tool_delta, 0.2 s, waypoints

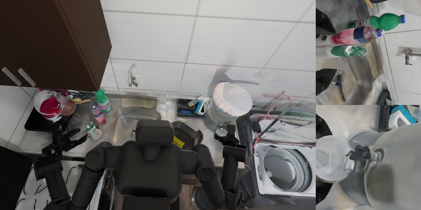R 503 1243 497, 1 77 63, 100 -3 3, 70. L -481 1108 449, 50 47 73, 83 0 -56, 66. Camera 1452, 2 85 52, 100 -2 0

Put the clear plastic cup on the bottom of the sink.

R502500498499497498459 L500500500500500500501
